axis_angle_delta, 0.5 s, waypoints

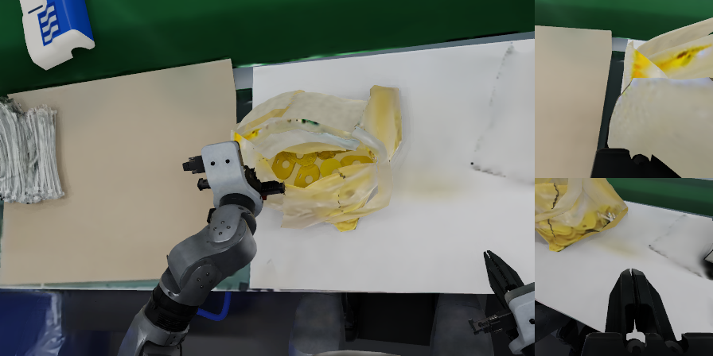R 156 -130 80, 84 39 -38, 42 -91 0, 0. L 301 199 80, 80 10 -59, 15 -99 3, 6. Camera 152 -11 711, 16 27 -95, 5 -96 -26

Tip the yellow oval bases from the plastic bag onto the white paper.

right position: 0.0 0.0 0.0
left position: -0.3 -0.1 -0.1; rotation: 0.06 0.74 -0.67 1.8; gripper: 0.0
